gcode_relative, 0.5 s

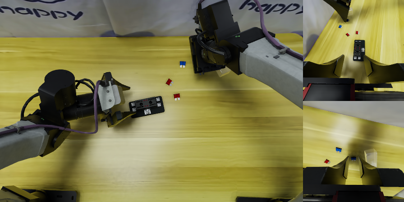R 405 -128 21, 41 10 -91, 23 -97 -1, 33. L 281 83 48, 30 -89 -36, -95 -29 -7, 68. Camera 143 11 629, 23 2 -97, 3 -100 -1

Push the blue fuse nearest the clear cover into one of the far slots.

T1 G91 G1 X-0.4 Y0.4 Z-1.0 A-0.1 B0.2 C0.1 S33.5
T2 G91 G1 X-8.6 Y5.4 Z-22.2 A-1.1 B2.6 C-0.9 S69.8
